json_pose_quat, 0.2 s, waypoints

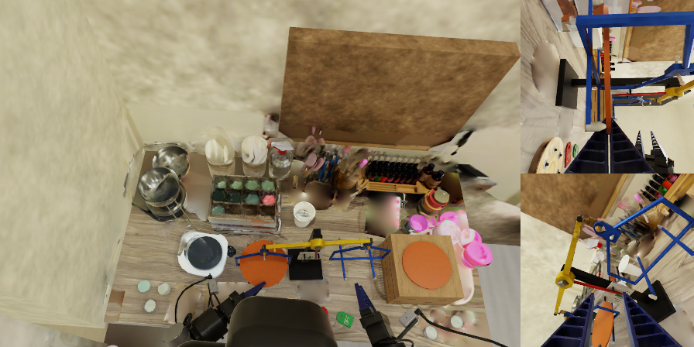R 283 -268 226, 96 28 -11, 5 -50 -87, 36. L 300 -4 109, 71 -70 0, 0 0 100, 4. Camera 31 14 1301, 48 1 -88, 7 -100 2
{"right": {"position": [0.283, -0.268, 0.226], "rotation": [0.415, -0.688, 0.283, -0.523], "gripper": 0.036}, "left": {"position": [0.300, -0.004, 0.109], "rotation": [0.650, 0.654, 0.273, 0.274], "gripper": 0.004}}

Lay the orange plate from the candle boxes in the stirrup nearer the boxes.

{"right": {"rotation": [0.416, -0.688, 0.283, -0.523]}, "left": {"position": [0.301, -0.003, 0.102], "rotation": [0.651, 0.653, 0.272, 0.275], "gripper": 0.000}}
